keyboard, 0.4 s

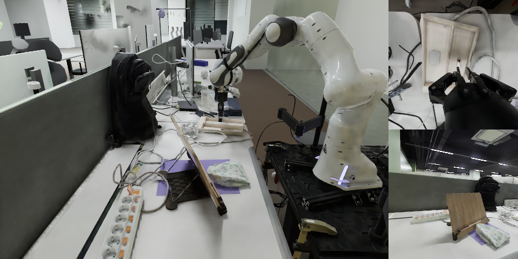R 156 520 1360, 1 100 -3, -9 -3 -100, 26. Camera 604, 0 40 92, 100 0 0

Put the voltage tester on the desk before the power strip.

> a2 f12 w1
